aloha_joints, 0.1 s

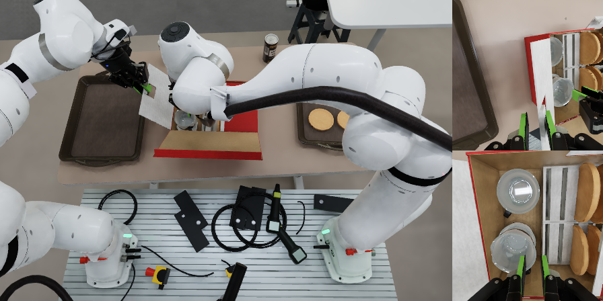R joints 29 13 28 -101 -10 115 66, 370 89 145, 0 0 -100, -8 -100 0, 25. L joints -11 -20 0 -132 -26 111 4, 418 238 220, -10 -39 -92, -7 -92 39, 25. Camera -151 -9 959, 42 0 -91, -4 -100 -1
[-0.188, -0.347, -0.007, -2.303, -0.447, 1.929, 0.071, 0.29, 0.501, 0.219, 0.490, -1.766, -0.168, 2.002, 1.147, 0.28]

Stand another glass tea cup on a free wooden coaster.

[-0.188, -0.347, -0.007, -2.303, -0.447, 1.929, 0.071, 0.29, 0.502, 0.229, 0.485, -1.797, -0.175, 2.040, 1.152, 0.28]
